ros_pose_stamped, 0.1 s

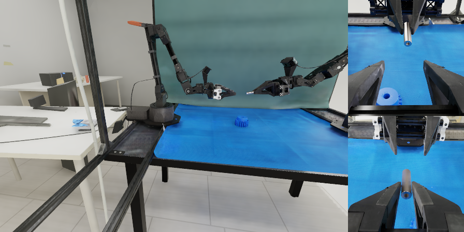R -6 14 188, -1 98 -20, 100 1 1, 12. L 0 116 179, 0 -100 -1, -100 0 2, 45. Camera -772 271 318, 93 16 -33, 16 -99 0
right_pose: {position: {x: -0.0058, y: 0.0136, z: 0.1877}, orientation: {x: -0.542, y: -0.555, z: -0.446, w: 0.446}}
right_gripper: {position: 0.0124}
left_pose: {position: {x: -0.0004, y: 0.1160, z: 0.1793}, orientation: {x: 0.507, y: -0.500, z: 0.492, w: 0.501}}
left_gripper: {position: 0.0451}

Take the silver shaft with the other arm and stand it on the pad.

right_pose: {position: {x: -0.0039, y: 0.0272, z: 0.1831}, orientation: {x: -0.521, y: -0.527, z: -0.475, w: 0.474}}
right_gripper: {position: 0.0000}
left_pose: {position: {x: -0.0003, y: 0.1076, z: 0.1822}, orientation: {x: 0.500, y: -0.496, z: 0.499, w: 0.505}}
left_gripper: {position: 0.0416}
